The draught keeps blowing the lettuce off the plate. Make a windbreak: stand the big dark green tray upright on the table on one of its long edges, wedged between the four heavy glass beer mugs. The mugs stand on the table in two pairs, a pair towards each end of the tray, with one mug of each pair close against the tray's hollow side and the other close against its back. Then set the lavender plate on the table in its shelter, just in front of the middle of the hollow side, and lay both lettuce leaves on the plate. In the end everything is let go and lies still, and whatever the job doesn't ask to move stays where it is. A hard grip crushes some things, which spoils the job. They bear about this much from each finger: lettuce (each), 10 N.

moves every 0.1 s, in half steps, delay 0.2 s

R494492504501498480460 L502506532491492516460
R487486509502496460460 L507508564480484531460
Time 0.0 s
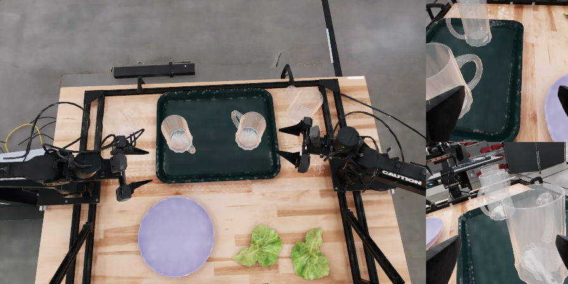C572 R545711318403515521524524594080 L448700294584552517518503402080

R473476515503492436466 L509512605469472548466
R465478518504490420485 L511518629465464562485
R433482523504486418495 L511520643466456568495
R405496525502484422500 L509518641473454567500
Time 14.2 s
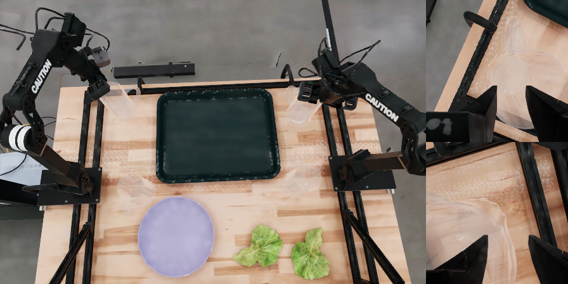C572 R586720356507597522597498477028 L407705366525597506547493412024

R502500500500500500493 L603510401471462484500
R502500502500500500494 L589530396469460484500
R500500502500502500494 L582546392467458484500
L564570393463458486500
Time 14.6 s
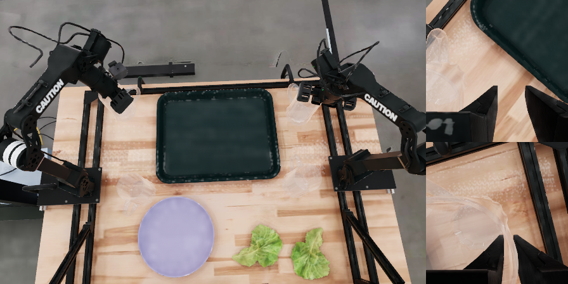C572 R586720356507597522597499477007 L427704347535593497566473430023

L551586397461458488500
L526608423451452485500
L505624446441444485500
L489608473446452489500
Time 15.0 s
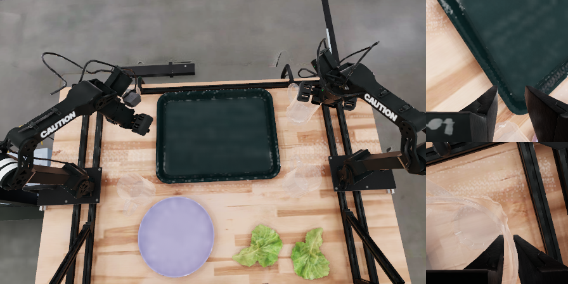C572 R586720356507597522597498477007 L439718327547587486579452462023

L483586487458468494500
L488544499480484497500
L494518498492494500500
hold
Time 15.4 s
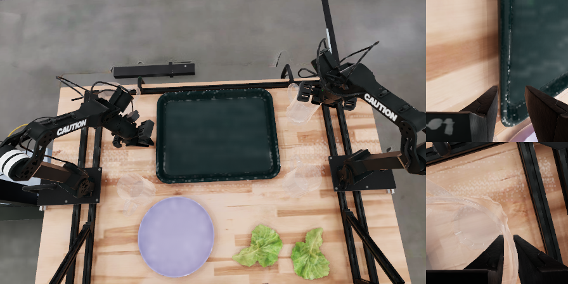C572 R586720356507597522597498477007 L438737322558577476580440503023

L498504498
L498504498
L496504500
L498502500
hold
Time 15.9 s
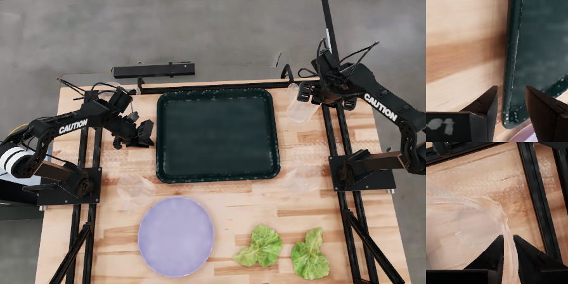C572 R586720356507597522597498477007 L438738322559577475580440506023

hold
R502478500
R502454500
R506456530500476502494
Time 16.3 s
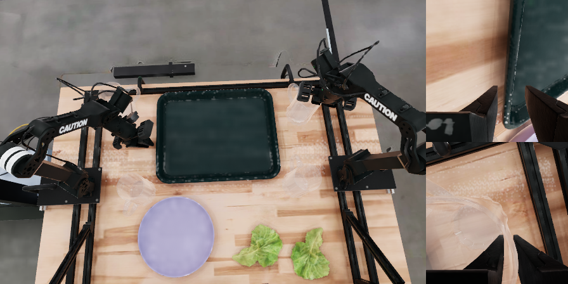C572 R586720356507597522597498476007 L438738322559577475580440506023

R513470557500454502494
R520486577502440500494
R518490583502434500494
R515504567502448502494
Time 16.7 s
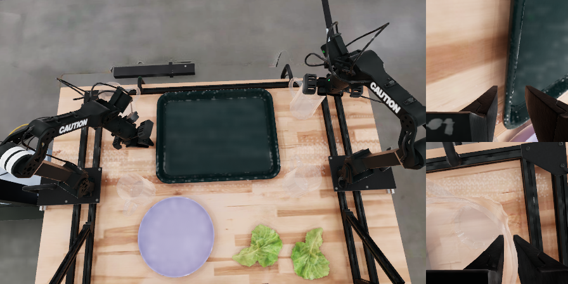C572 R589714363503598521600498496007 L438738322559577475580440506023

R510512547502462502494
R505522520502482502494
R500526508502494500494
R498522500
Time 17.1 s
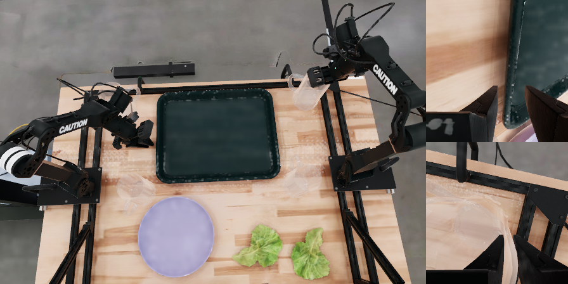C572 R592716375494598521596500527007 L438738322559577475580440506023

R498512502
R498504502
hold
hold
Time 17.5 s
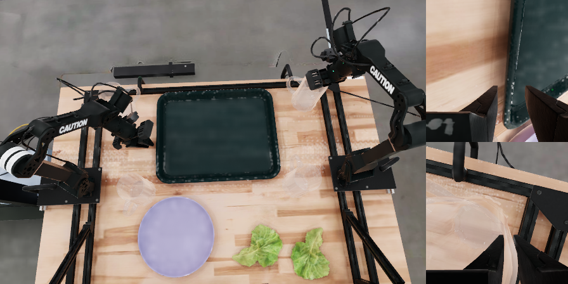C572 R592720375494598521596500528007 L438738322559577475580440506023

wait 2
R500500500500500502528
R500502500500500502528
R502476492500500500522
R505450484500500498505
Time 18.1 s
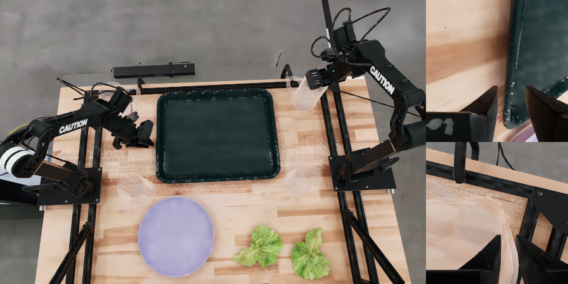C572 R591720375493597522596501528020 L438738322559577475580440506023

R503430474
R502426464
R481450435489500511490
R465478410479502523490
